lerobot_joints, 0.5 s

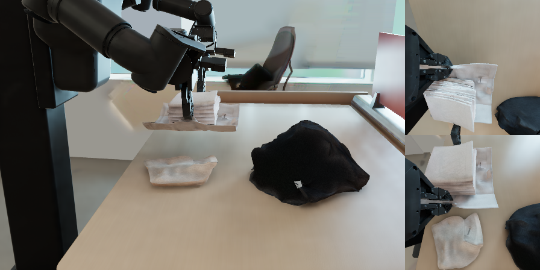R joints -63 -23 88 -124 -148 -13 -77, 258 116 154, 2 33 -94, -5 -94 -33, 9. L joints -21 95 -32 -105 123 72 11, 269 392 158, -2 -33 -94, -4 -94 33, 9. Camera 428 -1133 478, -10 95 -29, 100 10 0
{"right_j1.pos": -63.1, "right_j2.pos": -23.0, "right_j3.pos": 88.2, "right_j4.pos": -124.1, "right_j5.pos": -148.3, "right_j6.pos": -12.6, "right_j7.pos": -76.8, "right_grip.pos": 8, "left_j1.pos": -21.4, "left_j2.pos": 95.2, "left_j3.pos": -31.9, "left_j4.pos": -105.1, "left_j5.pos": 122.5, "left_j6.pos": 72.4, "left_j7.pos": 11.2, "left_grip.pos": 8}

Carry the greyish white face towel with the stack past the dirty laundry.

{"right_j1.pos": -65.8, "right_j2.pos": -39.3, "right_j3.pos": 88.8, "right_j4.pos": -134.5, "right_j5.pos": -151.6, "right_j6.pos": -6.4, "right_j7.pos": -72.0, "right_grip.pos": 0, "left_j1.pos": -18.7, "left_j2.pos": 96.8, "left_j3.pos": -33.3, "left_j4.pos": -118.4, "left_j5.pos": 139.8, "left_j6.pos": 59.8, "left_j7.pos": 29.4, "left_grip.pos": 0}
